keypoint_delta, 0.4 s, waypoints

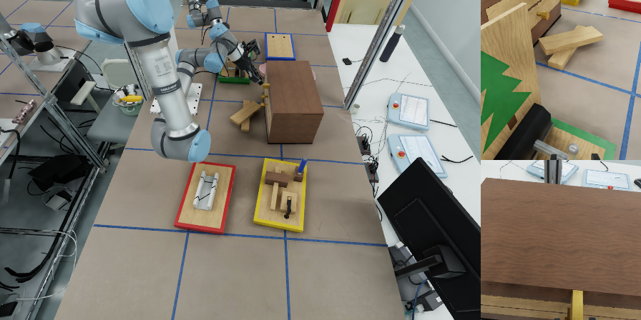R 106 765 1008, 63 78 1, 9 -6 -99, 31. L -77 881 1368, 25 71 -66, -93 0 -36, 36. Camera 1006, 1 82 57, 100 -1 0

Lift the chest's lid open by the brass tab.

R525536495508495497501501506 L500500500504500502496500498
